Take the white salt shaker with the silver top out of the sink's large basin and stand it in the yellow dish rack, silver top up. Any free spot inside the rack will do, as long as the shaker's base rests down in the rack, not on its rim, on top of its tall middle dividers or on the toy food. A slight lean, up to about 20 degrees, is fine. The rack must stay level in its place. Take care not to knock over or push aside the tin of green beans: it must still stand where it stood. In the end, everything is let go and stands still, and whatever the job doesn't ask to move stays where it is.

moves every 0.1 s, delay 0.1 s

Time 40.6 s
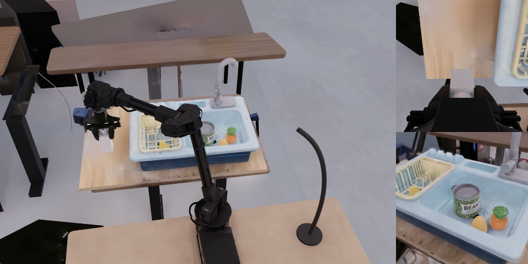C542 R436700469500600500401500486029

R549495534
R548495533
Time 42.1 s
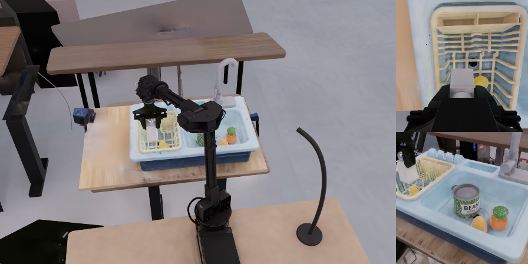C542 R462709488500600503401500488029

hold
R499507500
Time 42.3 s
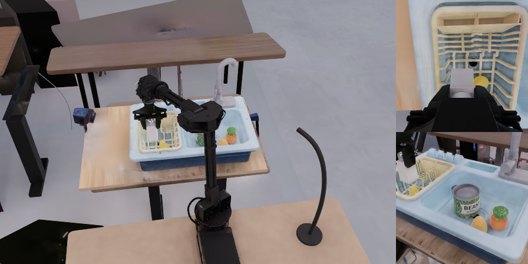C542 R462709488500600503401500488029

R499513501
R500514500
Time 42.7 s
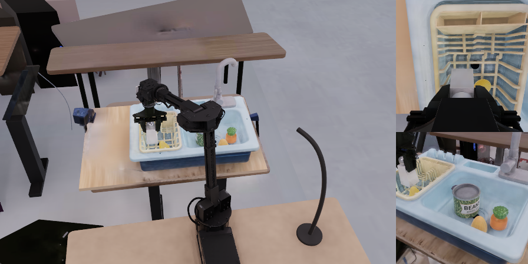C542 R462713488499600503401500488029

R500509501
R500510500
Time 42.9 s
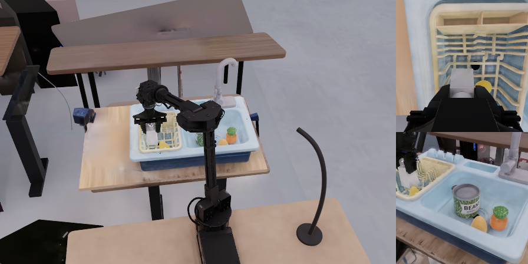C542 R462714488499600503401499487029

R500508500
R501508500
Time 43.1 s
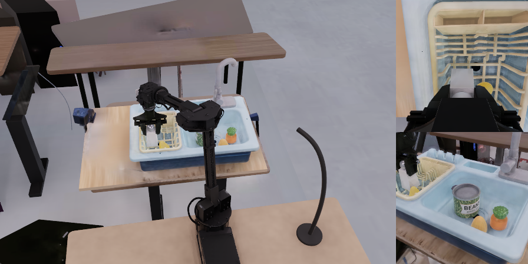C542 R462716488499600503401499487029

R501508500
R500506500
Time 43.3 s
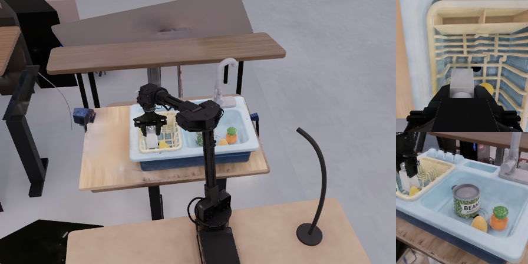C542 R462717488499600503401499487029

R501504500
hold
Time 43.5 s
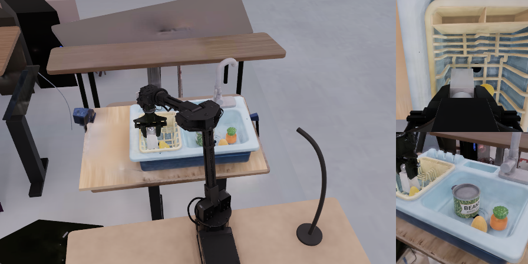C542 R462718488499600503401499487029

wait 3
R500501501499500500514
R500501501499500500510
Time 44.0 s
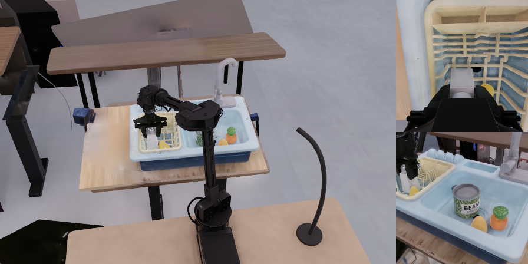C542 R462718488499600503401499487030

R500500501500500500508
hold
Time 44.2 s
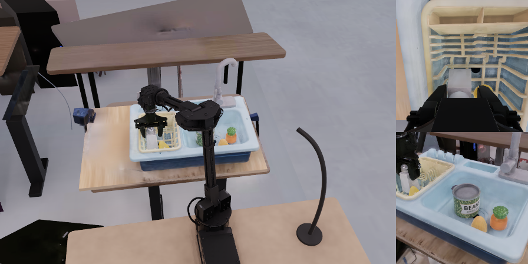C542 R462718488499600503401499488038

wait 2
R499486500
R499472499
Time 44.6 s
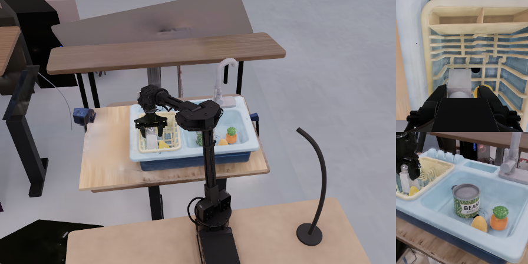C542 R462717488500600501401500488038

R499461499
R499457500
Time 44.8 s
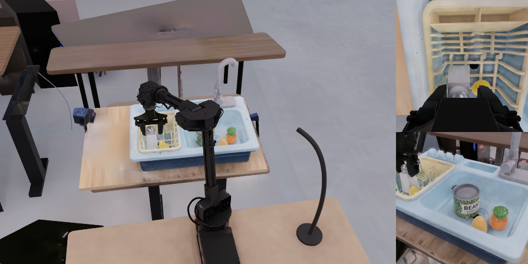C542 R462712488501600500401501488038

R499461501
R499468500
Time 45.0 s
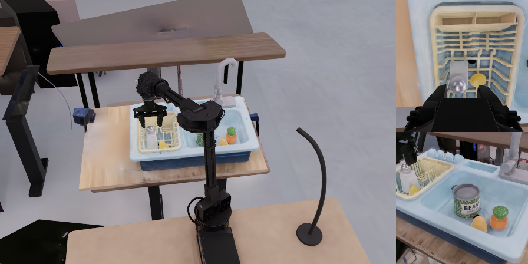C542 R462704488500600501401500488038

R500482499
R500491500
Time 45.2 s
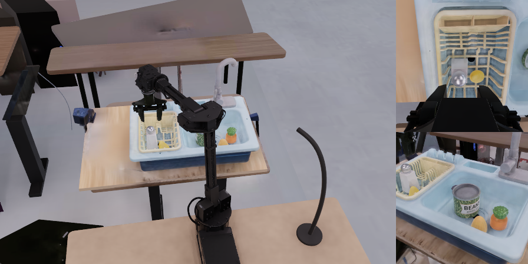C542 R462701488500600501401500489038

R501496499
R501496499
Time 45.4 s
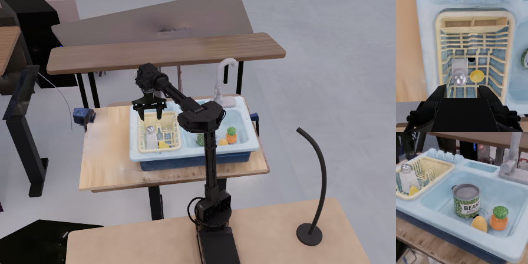C542 R462700488500600501401500489038

R500496499
R500496499
R500496499
R501496499
R501496499
R501497499
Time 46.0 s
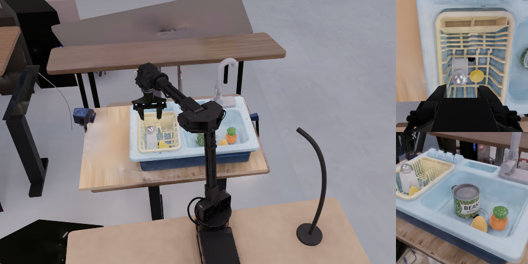C542 R462700488500600501401500489038

R500497499
R500497499
R500497499
R500497499
R500497499
R500498499
R500497499
R500497499
R500497499
R501498499
R500497499
R500497499
R500497499
R500497499
R500497499
R500498499
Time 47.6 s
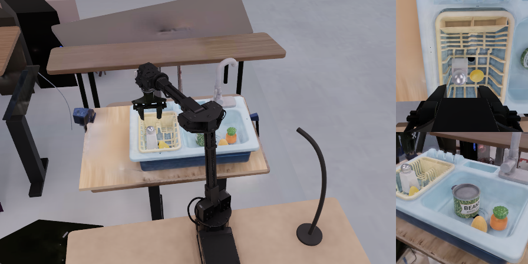C542 R462700488500600501401500489038

hold
hold
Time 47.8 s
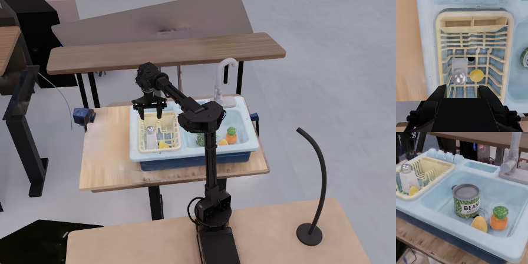C542 R462700488500600501401500489038

done
